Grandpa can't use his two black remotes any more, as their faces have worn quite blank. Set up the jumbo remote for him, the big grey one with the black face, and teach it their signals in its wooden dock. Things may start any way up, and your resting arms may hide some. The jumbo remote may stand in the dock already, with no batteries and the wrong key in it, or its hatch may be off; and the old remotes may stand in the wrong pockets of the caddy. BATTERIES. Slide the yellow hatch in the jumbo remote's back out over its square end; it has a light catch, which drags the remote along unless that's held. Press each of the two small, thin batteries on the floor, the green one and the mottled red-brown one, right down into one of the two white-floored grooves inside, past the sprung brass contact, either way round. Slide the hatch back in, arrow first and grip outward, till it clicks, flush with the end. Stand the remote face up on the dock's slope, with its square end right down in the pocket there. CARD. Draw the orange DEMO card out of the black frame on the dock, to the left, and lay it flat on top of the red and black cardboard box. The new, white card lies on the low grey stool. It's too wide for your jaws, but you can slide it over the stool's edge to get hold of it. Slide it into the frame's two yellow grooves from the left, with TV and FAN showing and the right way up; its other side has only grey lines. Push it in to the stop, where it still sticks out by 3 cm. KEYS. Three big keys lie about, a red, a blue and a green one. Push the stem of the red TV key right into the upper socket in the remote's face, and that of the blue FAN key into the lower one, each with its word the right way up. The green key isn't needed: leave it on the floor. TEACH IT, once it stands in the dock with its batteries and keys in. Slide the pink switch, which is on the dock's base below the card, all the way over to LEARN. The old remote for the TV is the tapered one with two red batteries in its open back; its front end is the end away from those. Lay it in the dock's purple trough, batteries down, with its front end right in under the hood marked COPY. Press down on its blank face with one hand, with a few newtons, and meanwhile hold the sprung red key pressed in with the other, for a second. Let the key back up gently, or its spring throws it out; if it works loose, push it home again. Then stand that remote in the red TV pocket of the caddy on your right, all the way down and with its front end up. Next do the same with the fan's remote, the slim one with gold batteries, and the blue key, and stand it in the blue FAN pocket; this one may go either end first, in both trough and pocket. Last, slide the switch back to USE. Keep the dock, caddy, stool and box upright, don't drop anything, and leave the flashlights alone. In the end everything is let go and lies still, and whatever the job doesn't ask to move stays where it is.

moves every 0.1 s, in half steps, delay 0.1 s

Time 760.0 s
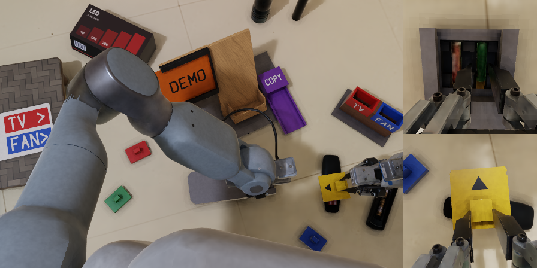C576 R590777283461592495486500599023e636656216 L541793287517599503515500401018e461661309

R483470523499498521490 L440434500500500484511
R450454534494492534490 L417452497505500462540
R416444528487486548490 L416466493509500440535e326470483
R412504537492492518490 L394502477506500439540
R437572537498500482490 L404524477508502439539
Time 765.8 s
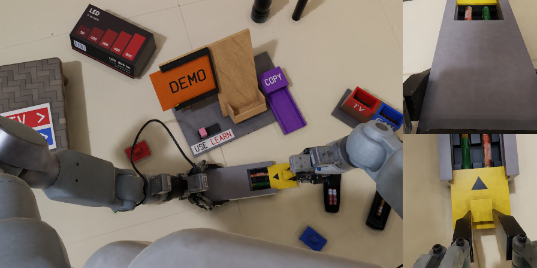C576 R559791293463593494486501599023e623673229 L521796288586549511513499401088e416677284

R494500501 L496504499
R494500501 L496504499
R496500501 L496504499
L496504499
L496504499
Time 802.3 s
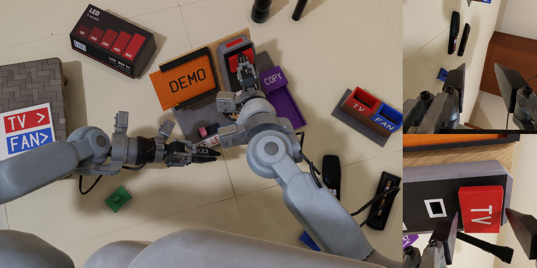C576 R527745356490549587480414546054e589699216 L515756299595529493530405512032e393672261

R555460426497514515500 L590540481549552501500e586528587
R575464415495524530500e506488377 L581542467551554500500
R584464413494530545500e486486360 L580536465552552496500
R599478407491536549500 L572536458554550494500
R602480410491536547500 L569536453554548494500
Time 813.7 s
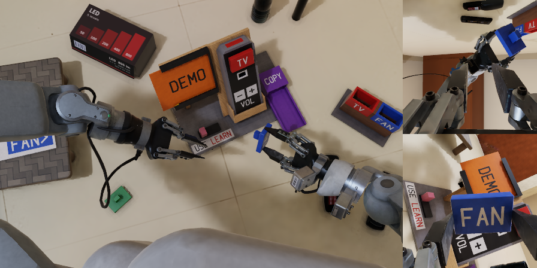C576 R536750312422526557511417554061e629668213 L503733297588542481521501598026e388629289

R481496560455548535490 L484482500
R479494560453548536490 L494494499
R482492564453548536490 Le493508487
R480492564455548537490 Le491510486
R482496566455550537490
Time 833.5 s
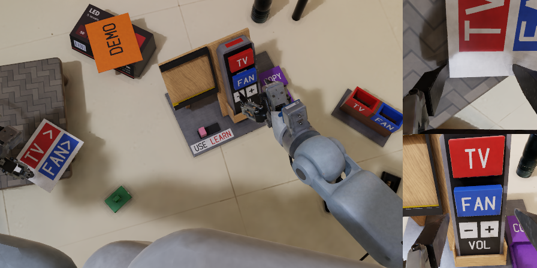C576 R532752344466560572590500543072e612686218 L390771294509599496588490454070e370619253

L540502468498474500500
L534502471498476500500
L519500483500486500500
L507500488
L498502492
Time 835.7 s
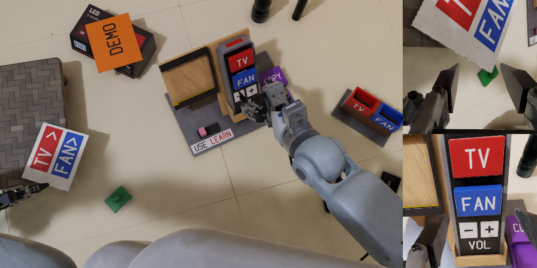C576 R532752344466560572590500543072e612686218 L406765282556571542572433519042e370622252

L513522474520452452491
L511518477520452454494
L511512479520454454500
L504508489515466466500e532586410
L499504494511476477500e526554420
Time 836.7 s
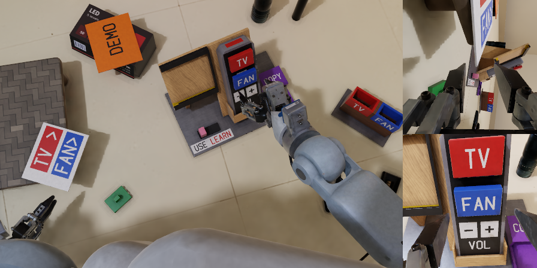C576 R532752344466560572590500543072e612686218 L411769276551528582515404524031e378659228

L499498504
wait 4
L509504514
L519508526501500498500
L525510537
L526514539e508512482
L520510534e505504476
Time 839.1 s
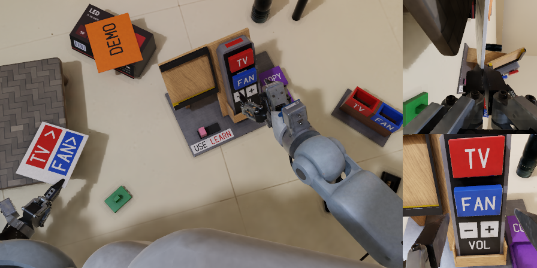C576 R532752344466560572590500543072e612686218 L418764288550527582514404523003e375654227

L520444532517518510498
L538438549529532520498
L547454571541540525498e500502516
L555476578546544528498e511528512
L549500585548542532498
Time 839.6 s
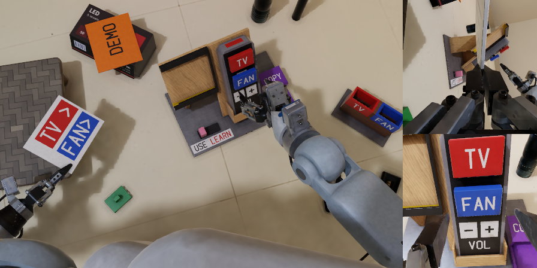C576 R532752344466560572590500543072e612686218 L427753297567519572532405495003e374650233

L549510585547544532498
L549526585547544532498
L548538583547546532498
L548548575544544531498
L545552572542542529498
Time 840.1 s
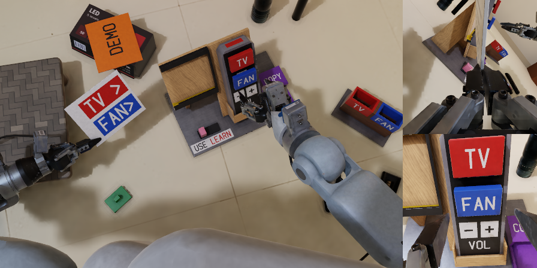C576 R532752344466560572590500543072e612686218 L442759314588516544542430442003e382664243

L532544550530532522498
L517530539522520515498
L504518518511510510498
L500506510
L499502502
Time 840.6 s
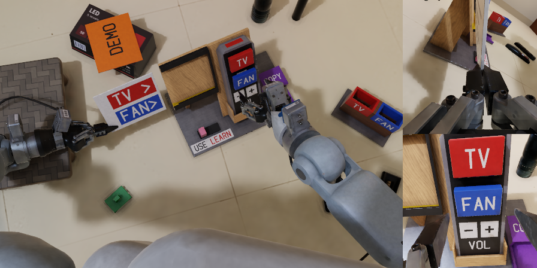C576 R532752344466560572590500543072e612686218 L449767322593522528535449421003e392674255

hold
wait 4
L516500507
L531500511499498502498
L538498512
L534496506
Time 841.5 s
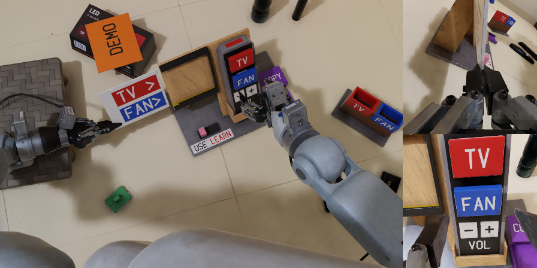C576 R532752344466560572590500543072e612686218 L452768325593524529537450422003e392674256

L533500509
L536498514
L534498515
L533500517
L517500510
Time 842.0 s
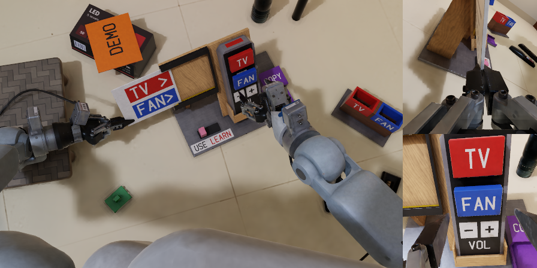C576 R532752344466560572590500543072e612686218 L460768327593524528537449422003e392674257

L508498506
L500500502
hold
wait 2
L516498509500500500508
L535496517
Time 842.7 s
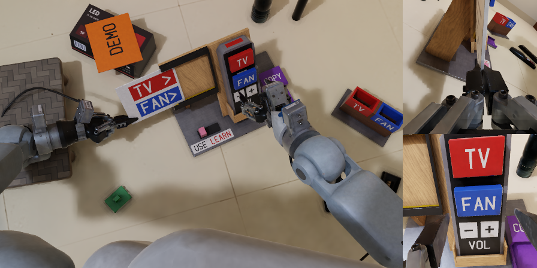C576 R532752344466560572590500543072e612686218 L462768328593524528537449422003e393674258

L546496522
L550496521
L548498522
L548496522
L546498520
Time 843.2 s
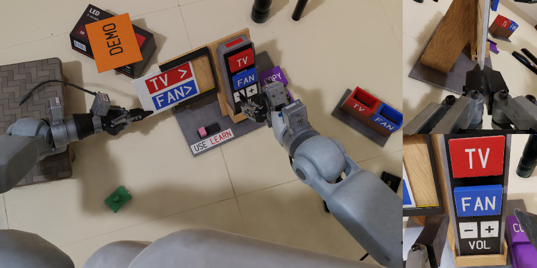C576 R532752344466560572590500543072e612686218 L473768333593524528537449422003e395676260

L543498519
L532498515
L523498511
L518500508
L516500509
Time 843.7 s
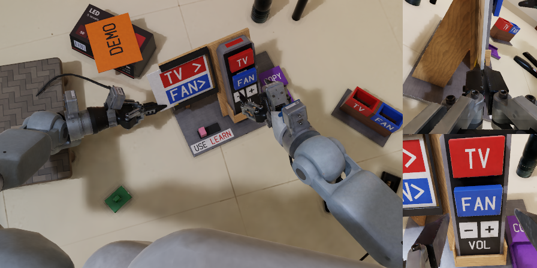C576 R532752344466560572590500543072e612686218 L481768336593524528537449422003e398678262

L510500506
L505498503
L505498503
L505498503
L505498503
L505498503
L505498503
L505498503
L505498503
L505498503
L505498503
L505498503
L505498503
R503492495502502501460 L505498503500502500517
R506482490502504501460 L505498503500502500517
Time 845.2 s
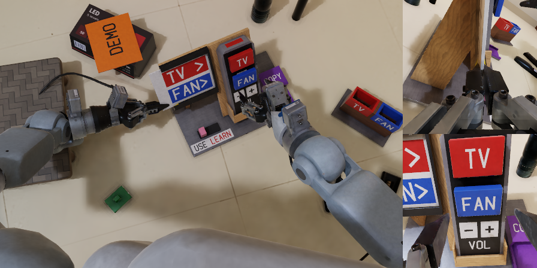C576 R532752344466560573591500542067e612686218 L482768337593524528536449422005e399678263

R504488491502502501460 L500500498500500500513
R499494496500500502460 L496504493
R500500498500500500470 L473498488
R500500498500500500485 L452490487
L443490485
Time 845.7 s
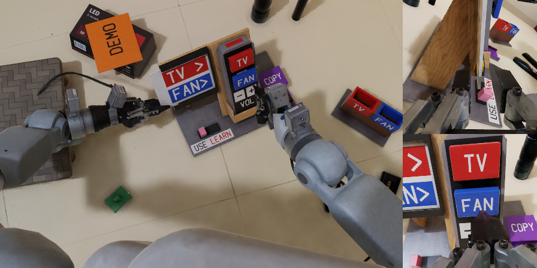C576 R533750343467559574591500541000e613685216 L480767336593524528536449422020e398677263

L453488484
L475492489
L493496496
L501498498
hold
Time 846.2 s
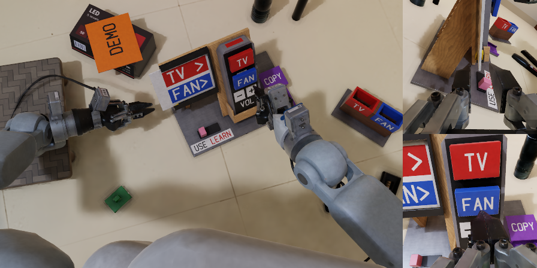C576 R533750343467559574591500541000e613686216 L472765334593524528537450422020e394674261

R493514514
R484526530
R483526533
R486522530
R490516521
R493508516
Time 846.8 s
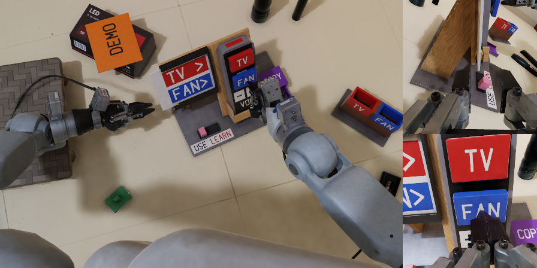C576 R530755348467559574591500541000e608688221 L472765334593524528536449422020e394674261

R495506514
R493506516
R493506514
R494504512
R497502505
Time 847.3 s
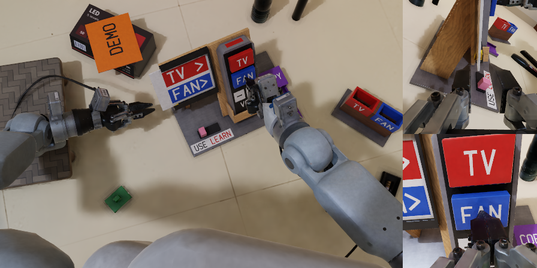C576 R528757351467559574591500541000e606689223 L472765334593524528536449422020e394674261

R498498500
R499498496
R501498494
R500498492
R502496491
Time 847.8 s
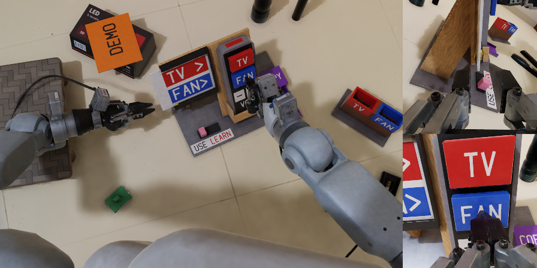C576 R529756351467559574591500541000e607689223 L472765334593524528536449422020e394674261

R507488478
R515480468
R516478463
R516476463
R509484477
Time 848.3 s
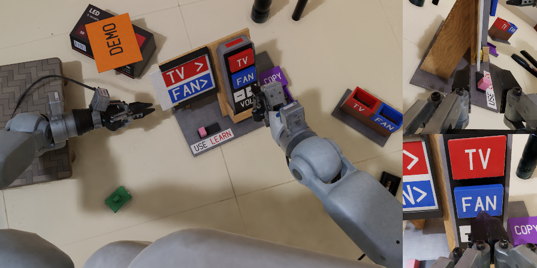C576 R532752344467559574591500541000e611687218 L472765334593524528536449422020e394674261

R500494492
hold
hold
hold
R484520485498500500514
R468540468496500501507
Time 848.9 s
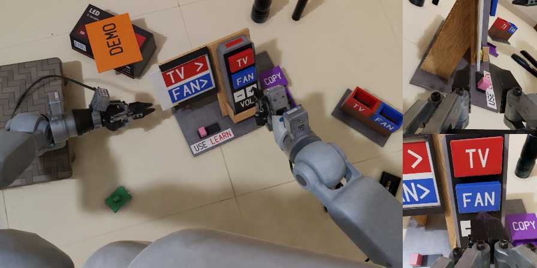C576 R532751342467559574591500541001e612686215 L472765334593524528536449422020e394674261

R446568443494500499513
R437582433493500497507
R427590423491498498517
R431592424491498498513
R434588427493500497513
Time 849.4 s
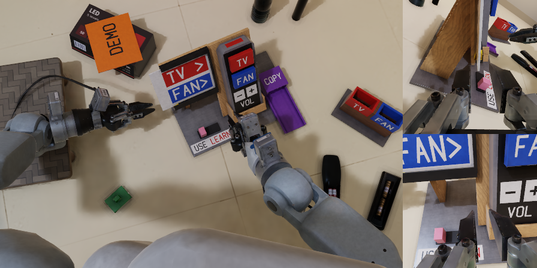C576 R518768328468562571591501541020e604692212 L472765334593524528536449422020e394674261

R439582432495500495507e443530474
R455560449
R471542466
R491520488
R495508495
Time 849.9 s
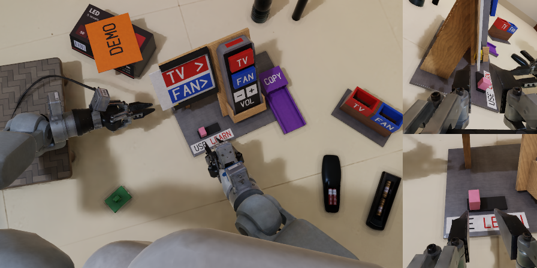C576 R507783316469565569591500541029e593698208 L472765334593524528536449422020e394674261

hold
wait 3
R493514514
R486528528
R484534537
R486536538
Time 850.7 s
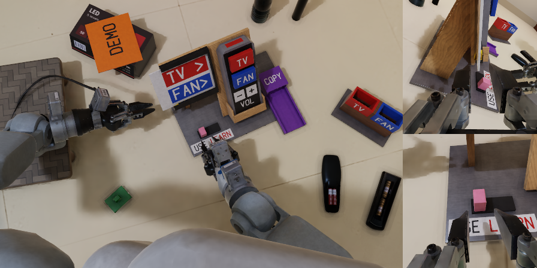C576 R504787319469565569591500541029e590699210 L472765334593524528536449422020e394674261

R500528535
R511522530
R529512526
R538504524
R547500524
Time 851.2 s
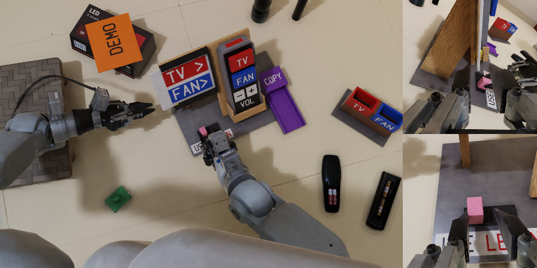C576 R505792326468565569591501542030e586700216 L472765334593524528536449422020e394674261

R547500524
R533498517
R526498513
R514498507
R510498506
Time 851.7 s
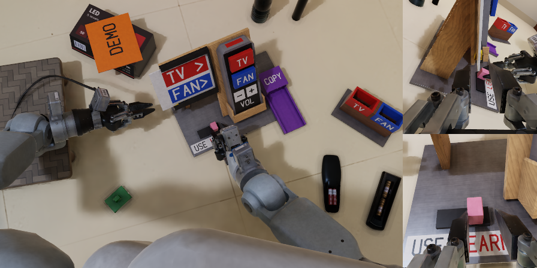C576 R512792329468565569591500542030e590699217 L472765334593524528536449422020e394674261

R507498504
R507498504
R507500504
R505500503
hold
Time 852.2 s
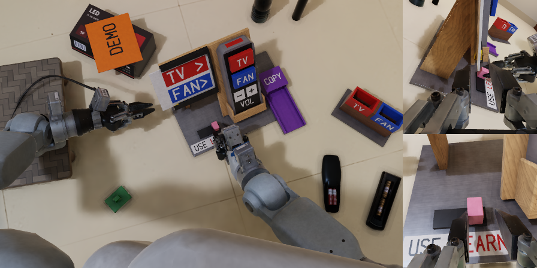C576 R512792329469565569591500541030e591698216 L472765334593524528536449422020e394674261

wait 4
R505482485499500502500
R511466467
R545462444494506499500
R574462431487510497500
R597476430479514497512
R604486437475520498512
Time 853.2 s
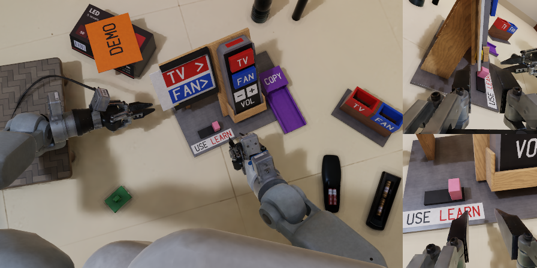C576 R526786319474571566593501536032e601693207 L472765334593524528536449422020e394674261

R613492441474522496517e540466441
R613494439472520496511e539464448
R617496438471522499515
R620496441472522496511
R617498440472520494514
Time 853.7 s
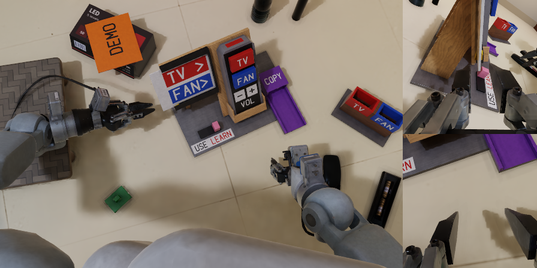C576 R558785304488586549599505515055e613683196 L472765334593524528536449422020e394674261

R615498438472518494509
R611498439472518496506e553446498
R603500441473520498500e553444508
R576500458481512496500
R547500471487508499500
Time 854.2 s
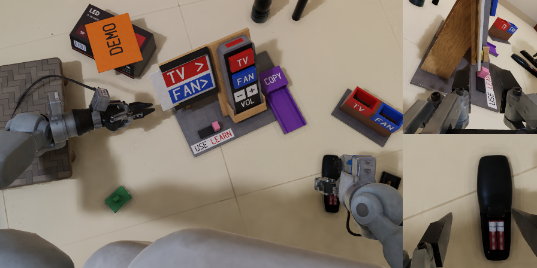C576 R587784289499596528600503496066e624672193 L472765334593524528536449422020e394674261

R518502481492504500500
R506504490e511488510
R492504492e511490510
R497502495
R494504493
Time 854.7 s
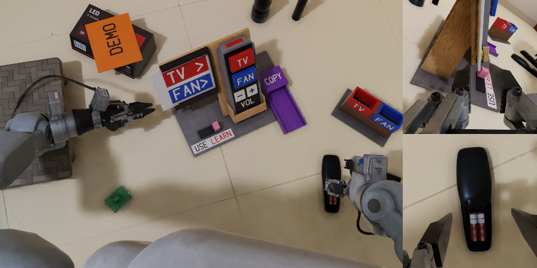C576 R592784287500597524600502493066e627669194 L472765334593524528536449422020e394674261

R495502495
R495502495
R495502495
R495502495
R497502497
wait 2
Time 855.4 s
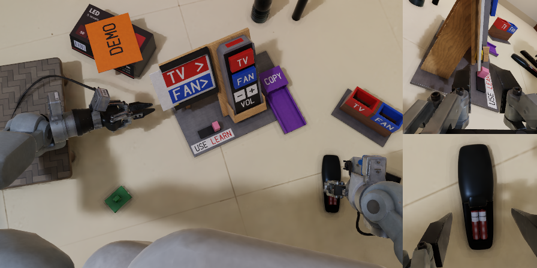C576 R591785286500597524600502493066e627669195 L472765334593524528536449422020e394674261

hold
R499520504
R497540507498500499500
R498546511
R503540514e503504540
R505536513e512494544
R509534512
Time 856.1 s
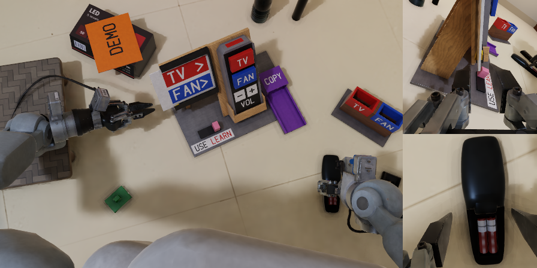C576 R589794287500597522600502493066e625673199 L472765334593524528536449422020e394674261

R506524509
R504512507
R506504507502500500460e510490518
R502500508502500500460e512488516
R507498503500498498460
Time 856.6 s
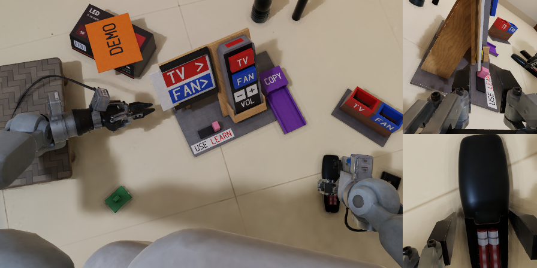C576 R589798289500597523600502493051e625673204 L472765334593524528536449422020e394674261

R505498505500500500460
R505498503500500500460
R507498503500500500460
R505498503
hold
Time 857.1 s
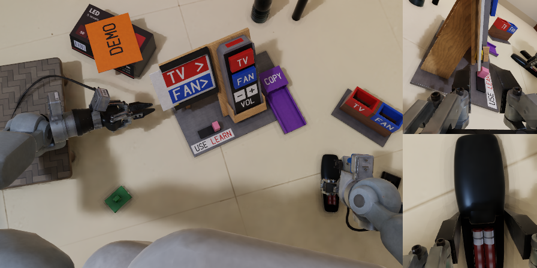C576 R590798289500597522600502494046e626672205 L472765334593524528536449422020e394674261

hold
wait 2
R490474502
R480450503502500501490
R437450504503502503490
R402466494500506502490e489516513
